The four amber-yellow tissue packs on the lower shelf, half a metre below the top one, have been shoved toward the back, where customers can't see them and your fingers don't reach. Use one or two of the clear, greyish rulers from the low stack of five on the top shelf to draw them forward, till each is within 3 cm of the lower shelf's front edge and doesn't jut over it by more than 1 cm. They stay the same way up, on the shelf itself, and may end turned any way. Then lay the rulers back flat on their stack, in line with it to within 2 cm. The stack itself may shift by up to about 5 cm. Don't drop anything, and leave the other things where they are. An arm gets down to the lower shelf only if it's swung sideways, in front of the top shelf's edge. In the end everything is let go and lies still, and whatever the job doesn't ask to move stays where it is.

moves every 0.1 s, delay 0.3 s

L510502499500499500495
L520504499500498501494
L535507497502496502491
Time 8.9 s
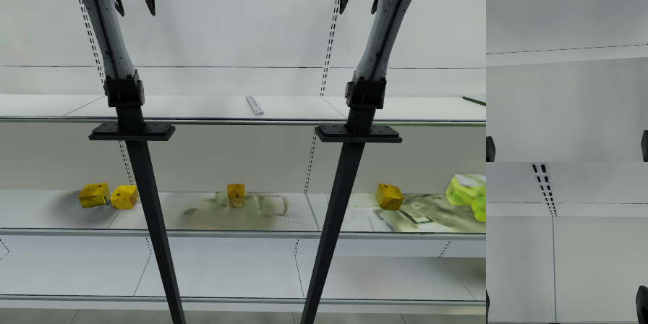C530 R588489471501587549600498502099 L415491473506589546600497492098

L545506494504494503494
L551509489505491503491
L553512489506487503494
L553517487508484503491
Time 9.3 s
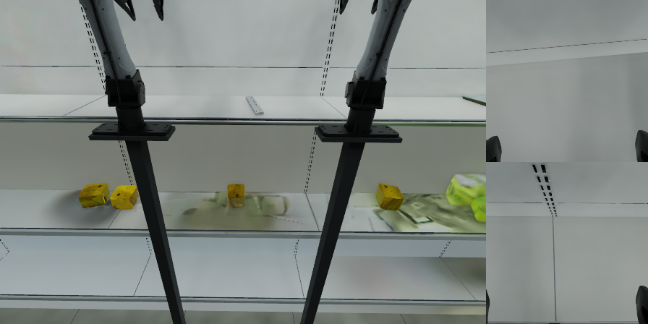C530 R588489471501587549600498502099 L425495473507590544599498489089

L553518487510483502494
L551520485512482502491
L551521486514481501494
L551527485515482501491
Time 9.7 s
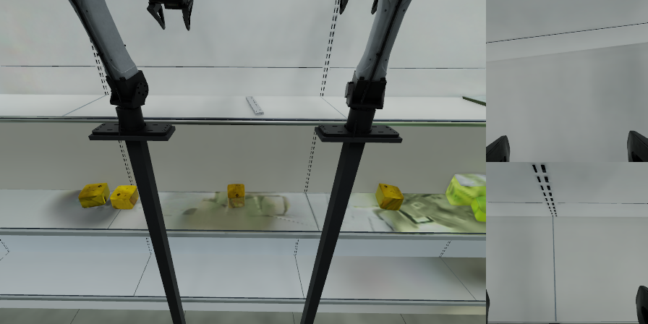C530 R588489471501587549600498502099 L448502468504589546599502488078

L551528484517482501494
L550529482519484500492
L550529482520485498494
L548532480521487496491
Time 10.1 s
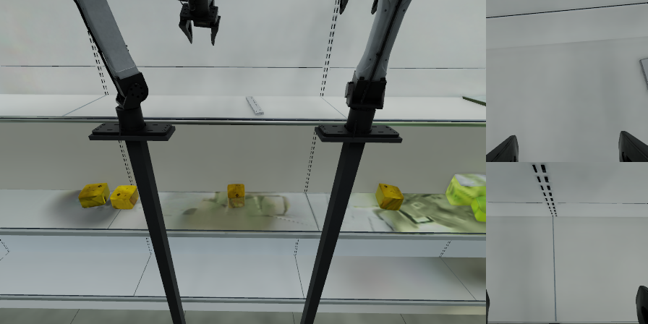C530 R588489471501587549600498502099 L469512459497585553600507495066

L548534480522488495494
L547538479522490494491
L547540480522492493494
L546540485521494491495
